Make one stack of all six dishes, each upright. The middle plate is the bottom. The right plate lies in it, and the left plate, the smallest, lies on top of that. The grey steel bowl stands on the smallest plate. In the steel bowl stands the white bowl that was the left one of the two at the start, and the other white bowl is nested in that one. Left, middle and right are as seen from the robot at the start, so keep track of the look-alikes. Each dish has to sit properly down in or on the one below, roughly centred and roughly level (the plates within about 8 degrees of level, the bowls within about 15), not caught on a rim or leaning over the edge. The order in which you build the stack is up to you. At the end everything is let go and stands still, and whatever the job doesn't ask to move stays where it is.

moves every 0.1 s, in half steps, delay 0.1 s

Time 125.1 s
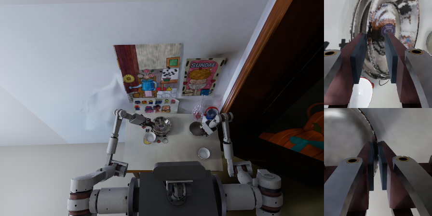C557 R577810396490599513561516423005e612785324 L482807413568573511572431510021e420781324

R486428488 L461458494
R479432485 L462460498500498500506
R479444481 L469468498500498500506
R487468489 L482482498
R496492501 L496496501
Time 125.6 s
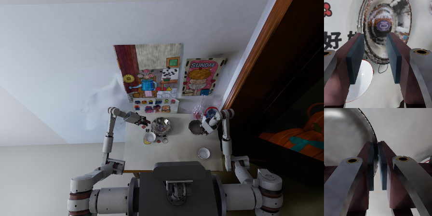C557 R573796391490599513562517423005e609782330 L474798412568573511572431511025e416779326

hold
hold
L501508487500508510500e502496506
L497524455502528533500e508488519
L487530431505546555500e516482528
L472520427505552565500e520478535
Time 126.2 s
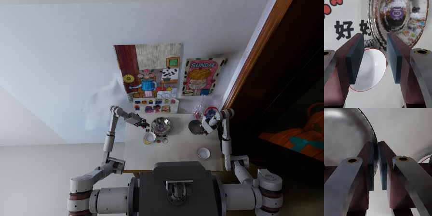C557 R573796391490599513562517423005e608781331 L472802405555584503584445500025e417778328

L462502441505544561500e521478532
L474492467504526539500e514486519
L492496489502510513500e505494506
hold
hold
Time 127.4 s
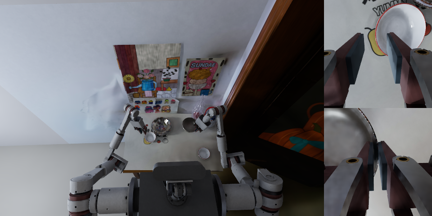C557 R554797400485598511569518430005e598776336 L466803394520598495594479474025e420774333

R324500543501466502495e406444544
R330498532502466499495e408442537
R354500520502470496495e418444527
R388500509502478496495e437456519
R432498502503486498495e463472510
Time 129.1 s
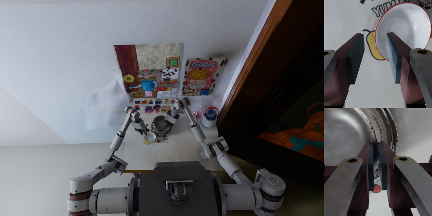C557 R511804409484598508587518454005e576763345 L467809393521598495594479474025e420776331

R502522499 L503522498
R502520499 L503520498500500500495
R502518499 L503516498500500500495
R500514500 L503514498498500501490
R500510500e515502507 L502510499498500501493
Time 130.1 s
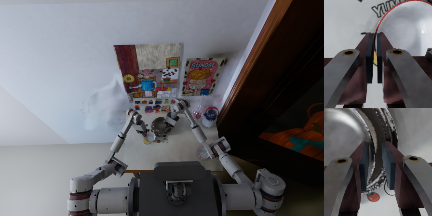C557 R511809409484598508587518454017e580765345 L468814393520598495594479474003e420778329

R502492499 Le490498503
R502486499 L500488500e493494507
R502482499 L498476501
R504470499e512488516 L500454500
R506460498e511484519 L501436502
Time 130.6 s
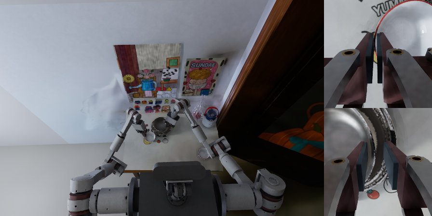C557 R511804408484598508587518454018e580763346 L468809393520598494594480474004e420776331

R510456500 L502426503
R508454497 L501426504
R506462498500500500508 L501442504
R504470499500500500508 L502452503
R500486500500500500506 L501476502
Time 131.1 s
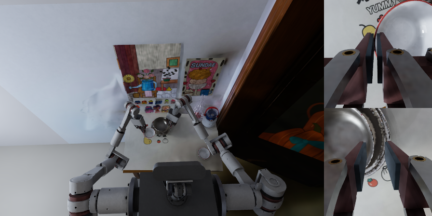C557 R514795407485598509587518454023e581760350 L468794393520598495594480474004e422771337

R498496501 L501492502e490494507
Le488498504
hold
hold
hold
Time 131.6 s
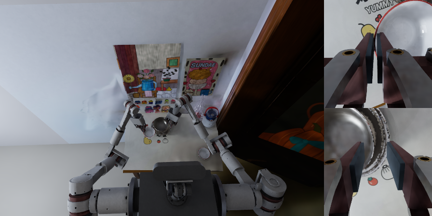C557 R514794408485598509587518454026e584761350 L468792393520598494594479474004e422769339

R512502499500498503500e513508498
R544508493499490506500e544522496
R587518484497478507500e581540489
R625528468499468508500e615552478
R654530450500462507500e645560462
R676532429504456505500e662556444
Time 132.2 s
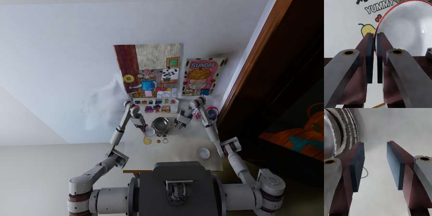C557 R538798400476597503595524478026e605769344 L468792393520598495594479474004e422769339

R678528408504452502500e666546429
R678526388503448498500e665532418
R662518383505448494500e653518414
R637512386504456492500e629504419
R603508411503466493500e596496435
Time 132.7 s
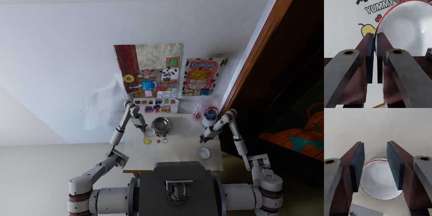C557 R576802374477597496595523522026e639777329 L468792393520598494594479474004e422769339

R561504444499478496500e557496459
R525502480500494497500e521498485
R505500496
hold
hold
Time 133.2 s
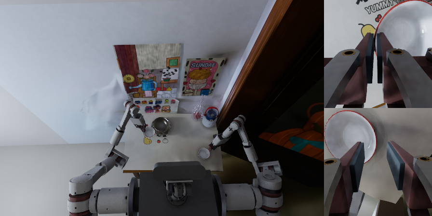C557 R587803364481598493592520534026e651777321 L468792393520598495594479474004e423769339

hold
L512502513498494501497e510494507
L546504546499474506497e535476524
L578504577500456510497e561456540
L591502588502452513497e576442546
L580498576503458515497e570444538
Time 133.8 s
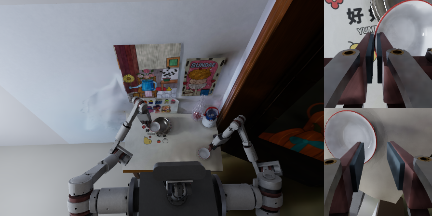C557 R587803364481598493592520534026e651777321 L481793407514599500599486503004e431763344

L551496547503472510497e548460525
L521494519502490503497e519482509
L504498505
L500500500
hold
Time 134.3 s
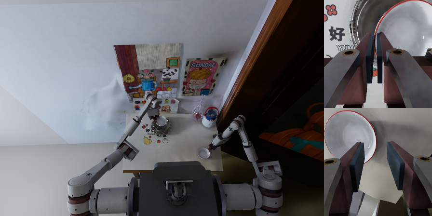C557 R587803364481598493592520534026e651777321 L488793413510599503598490515004e438757349

hold
R498508501 L497512500
R498514501 L497522500
R497518500 L497526500
R497516500 L499526498e466502505
R497516500 L499526498e459500508
R497516500 L494526499
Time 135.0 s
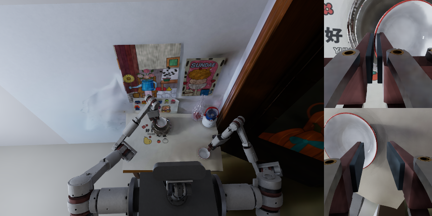C557 R587806364480598493592521534026e651777319 L488798413510599503598489515004e435758348

R499516498 L497526500
R497518500498500501500 L499526498
R497518500 L499526498e476504500
R498516497 L500526500e472500503
R498516497500498500495 L496522501
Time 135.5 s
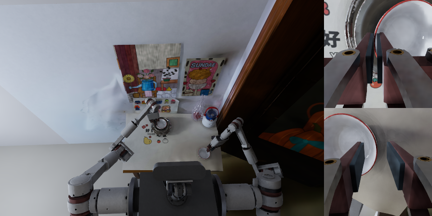C557 R586811364480598493592522534026e652779317 L488805413510599503598490515004e431759348

R496518498500498500495 L497520500
R497514500500500500490 L499516498
R499510498500500500493 L499512498
R500506497499500498481 L502504499502500499514e482494506
R500502500500500500484 L502500499502500499510e480490510
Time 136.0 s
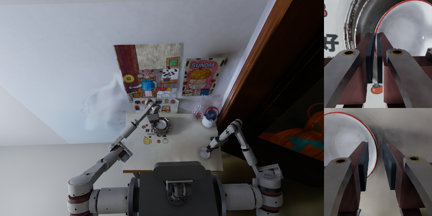C557 R585814364480598493591521535007e652779315 L488809413511599503598489515005e429759348

R500500500500500500494 L497500500500500500507
L501498502
L500496500
L500494500
R500488500 L498488501e491486511
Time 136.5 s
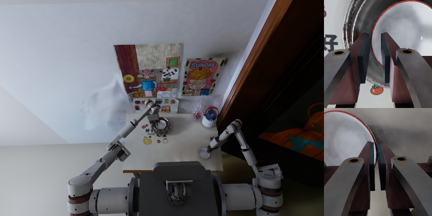C557 R585814364480598493591521535004e652779315 L488808413511599503598489515012e426758349

R498474501 L497482500e488484514
R498452501 L494468499
R498434501 L496458501
R498428504 L496454501
R499428506 L496454501
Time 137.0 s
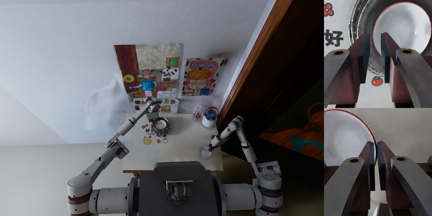C557 R586802363481598492592520534004e649777322 L487800413511599503598489515012e425754352

R499442506 L497462500500500500514
R498454504 L498470501500500500514
R498476501 L498484501500500500510e493484510
R497492502 L500494500e490490507
hold
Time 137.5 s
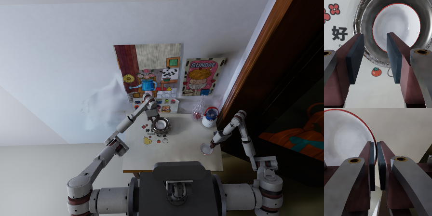C557 R586792364481598493592520534004e647774329 L487793413511599503598489515025e424752354

hold
hold
L486498498501496502500e499508496
L450494489504482509500e496530481
L408488475508464514500e492552461
L376484459508452514500e487566448
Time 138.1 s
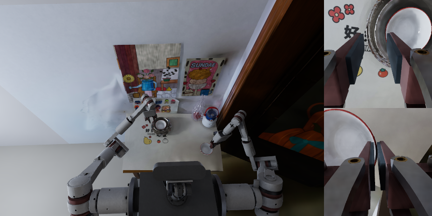C557 R586792364481598493592520534004e646774329 L479792411505600507597493525025e423755351

L367486446508446511500e488568442
L383490444507450510500e490556448
L426496460502466506500e495534466
L472500481501488502500e499514486
L496500495
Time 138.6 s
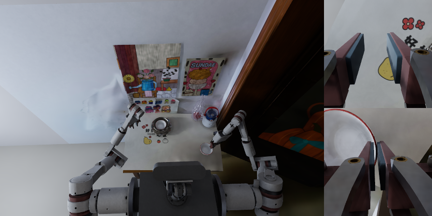C557 R586792364481598493592520534004e646774329 L451788400492599511580500561025e421768340

hold
hold
hold
R490500510500504503497e492500506
R459500539499516506497e466502522
R419500576497530507497e430500543
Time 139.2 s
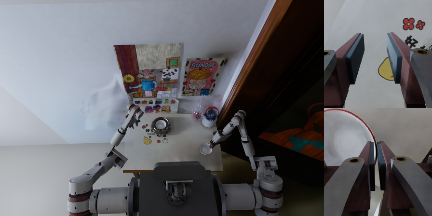C557 R582792367479597493593523529004e640774332 L450788400492599512579499561025e421769339

R379498602494540509497e397492562
R352498612492546506497e372484568
R336500614491548501497e354472568
R320498603493548497497e343458562
R327502586495544494497e345450548
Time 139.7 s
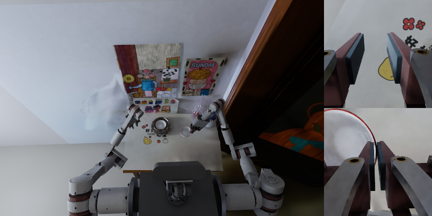C557 R544793397474597499595525483004e610768346 L450788400492599512579499561025e421769339

R330498566499538488497e348442536
R355502546502534486497e365440521
R375498529505526486497e385446509
R410498516506518488497e414456503
R447496506504510492497e450474499
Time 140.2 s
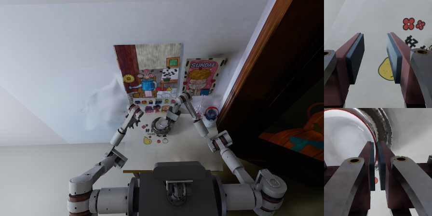C557 R509794409486599507588516455004e580756353 L450788400492599512579499561025e421769339

R480498500e480490500
hold
hold
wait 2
R501510504
R502522506
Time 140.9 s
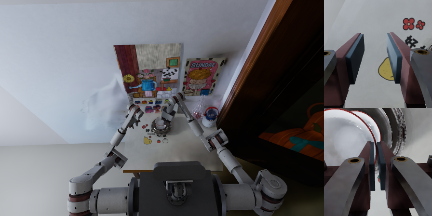C557 R506794410488599508588515454004e574754352 L450788400492599512579499561025e421769339

R501524502
R500524500
R500526500
R500526500
R502526499
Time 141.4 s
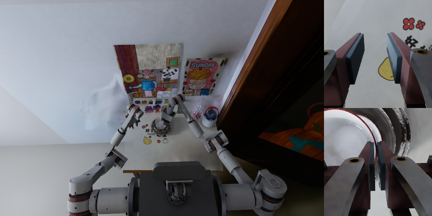C557 R506800411487599508588515454003e575756351 L450788400492599512579499561025e421769339

R502526499
R502522499
R500520500
R500514500
R500510497
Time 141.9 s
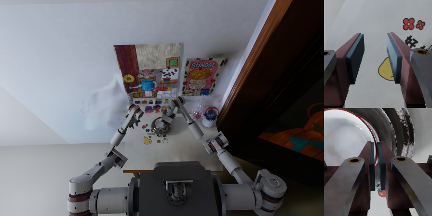C557 R506805411487599508588515454003e575758350 L450788400492599512579499561025e421769339

R499504498500500500514
R500500500500500500510
R498498501500500500507
hold
R502486499
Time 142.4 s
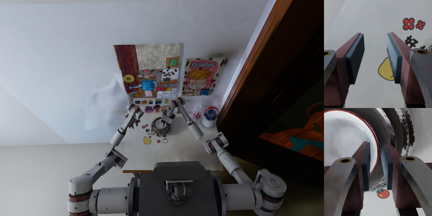C557 R506806410487599508588515454012e576758350 L450788400492599512579499561025e421769339

R503472498
R506448495
R508428494
R508420497503500500536
R508424497503500500536
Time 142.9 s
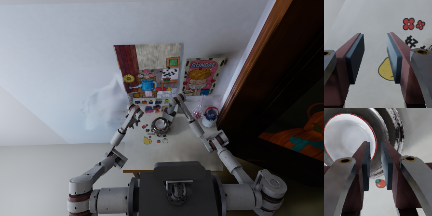C557 R508794410488599509588514454017e575755352 L450788400492599512579499561025e421769339

R506436498501500502524
R504450499500500500507
R503474498
R500492500
hold
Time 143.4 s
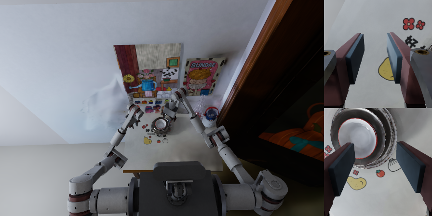C557 R509781409488599510588515454046e575749356 L450788400492599512579499561025e421769339

hold
hold
hold
hold
hold
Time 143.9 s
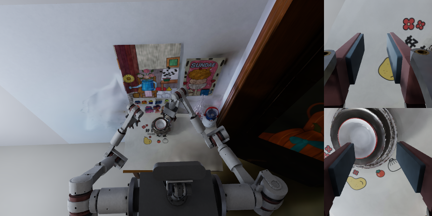C557 R509781409488599510588515454046e575749356 L450788400492599512579499561025e421769339

hold
hold
hold
hold
hold
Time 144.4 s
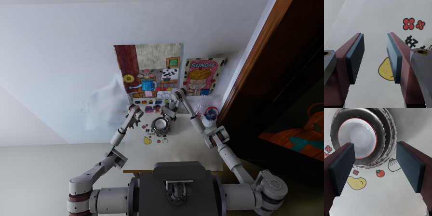C557 R509781409488599510588515454046e575749356 L450788400492599512579499561025e421769339

hold
hold
hold
hold
hold
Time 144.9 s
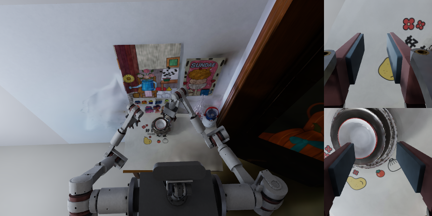C557 R509781409488599510588515454046e575749356 L450788400492599512579499561025e421769339

done
